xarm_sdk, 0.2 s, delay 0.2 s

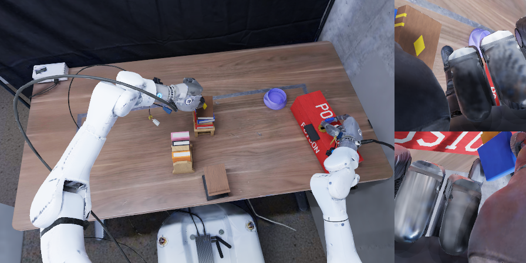R 494 -491 151, 60 12 -79, -10 99 7, 29, tips -52 -146 239, -49 -185 239, -25 -147 137, -3 -149 134, 15 -155 126. L 647 17 242, 81 -14 -57, -17 -99 0, 80, tips -83 121 228, -86 216 227, -35 153 129, -16 156 127, 5 164 120. Camera 117 77 1038, 43 -8 -90, -18 -98 0
right.set_servo_cartesian([494.3, -490.6, 150.7, 174.6, 37.2, -177.3])
right.set_gripper_position(258)
right.move_thumb(-52.1, -146.1, 238.5)
right.move_index(-49.3, -185.1, 239.4)
right.move_middle(-24.5, -146.5, 136.7)
right.move_ring(-3.3, -148.8, 133.8)
right.move_little(14.9, -154.9, 126.1)
left.set_servo_cartesian([647.2, 17.4, 241.6, -179.7, -55.3, -10.1])
left.set_gripper_position(720)
left.move_thumb(-83.4, 121.0, 227.6)
left.move_index(-85.9, 216.2, 226.8)
left.move_middle(-34.6, 152.9, 128.6)
left.move_ring(-15.7, 155.6, 126.9)
left.move_little(5.1, 163.9, 119.7)

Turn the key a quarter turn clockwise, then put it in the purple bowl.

right.set_servo_cartesian([539.2, -472.7, 167.9, 180.3, 28.1, -164.5])
right.set_gripper_position(0)
right.move_thumb(-52.1, -145.8, 238.5)
right.move_index(-49.0, -184.5, 239.3)
right.move_middle(-24.5, -146.6, 136.6)
left.set_servo_cartesian([647.5, 17.5, 241.7, -179.6, -55.3, -10.2])
left.set_gripper_position(742)
left.move_thumb(-83.5, 121.3, 227.7)
left.move_index(-85.5, 215.4, 227.0)
